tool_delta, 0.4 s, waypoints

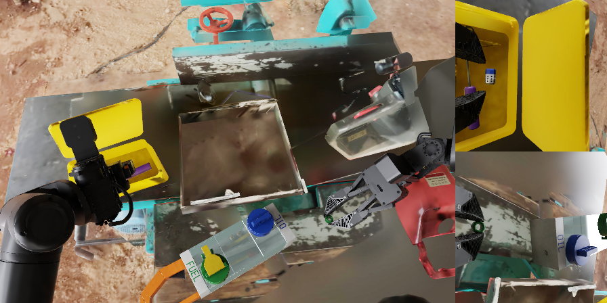R 231 742 236, -65 71 -29, -40 1 91, 16. L -264 710 339, -22 80 55, 92 -1 38, 40. Camera 757, 0 88 48, 100 0 0

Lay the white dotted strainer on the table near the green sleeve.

R499500501500500500484 L499499527500500501501
